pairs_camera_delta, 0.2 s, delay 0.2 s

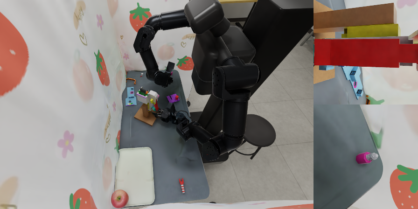R 87 -202 1205, 13 -15 98, 94 33 -7, 45. L -14 53 1053, -85 -22 47, 47 -73 50, 25. Camera 956, 0 -56 -83

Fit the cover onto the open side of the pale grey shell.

R: position x=+33 y=-30 z=+38 rotation rx=+9.1 ry=-2.9 rz=-14.0 grip=+1 | L: position x=+0 y=+0 z=+0 rotation rx=+0.1 ry=+0.0 rz=+0.0 grip=-1
